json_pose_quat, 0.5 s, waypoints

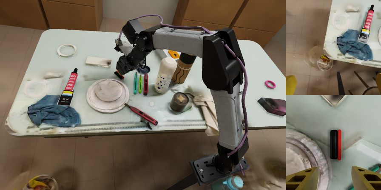R 467 -58 66, 31 28 -91, 46 -88 -12, 40. L 276 346 323, 50 2 -86, 1 -100 -1, 94. Camera -54 94 609, 54 -28 -79, -29 -95 13
{"right": {"position": [0.467, -0.058, 0.066], "rotation": [0.106, -0.951, -0.219, -0.188], "gripper": 0.040}, "left": {"position": [0.276, 0.346, 0.323], "rotation": [0.007, -0.965, -0.005, -0.260], "gripper": 0.094}}

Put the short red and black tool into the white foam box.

{"right": {"position": [0.469, -0.060, 0.064], "rotation": [0.114, -0.951, -0.222, -0.184]}, "left": {"position": [0.277, 0.346, 0.323]}}
